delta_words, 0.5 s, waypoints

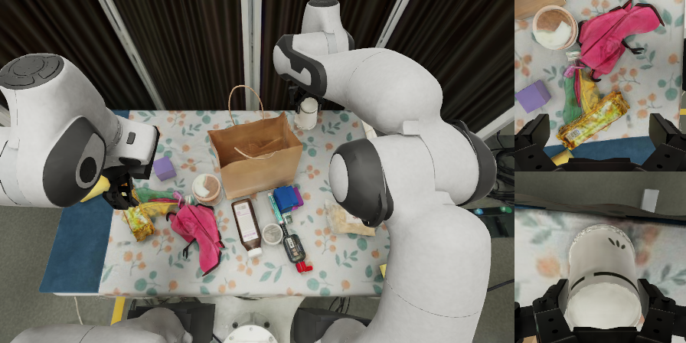R 155 800 553, 3 98 -21, 100 -1 10, 58. L -260 587 220, -1 100 -4, -7 -4 -100, 85. Camera 878, -1 92 39, 100 1 0

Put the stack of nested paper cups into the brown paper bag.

R left 4 up 169 near 14 tipaway 1 ccw 2 tipleft 2
